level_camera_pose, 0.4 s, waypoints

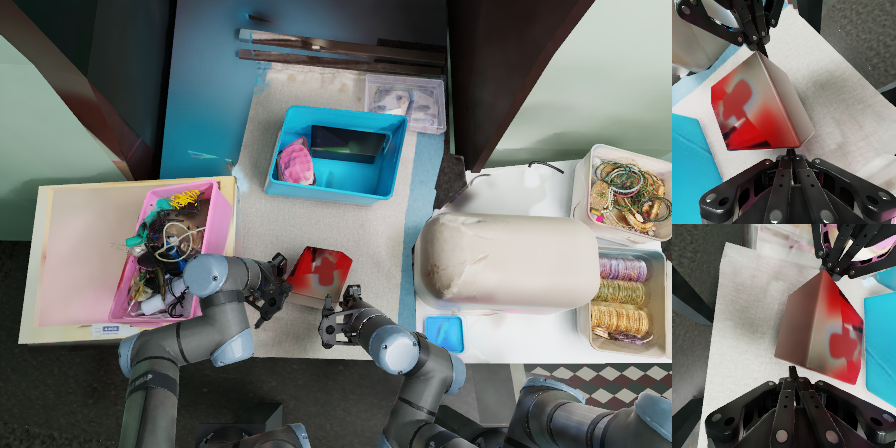R 18 1123 79, -27 91 32, 0 -33 94, 0. L -128 1120 136, 33 94 8, -59 27 -76, 0. Camera 1207, 0 97 23, 100 0 0
R505781270473591532500467594000 L468780284533594508441527424000

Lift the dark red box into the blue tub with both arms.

R507771274466594497501503600000 L472774286527592473441494420000
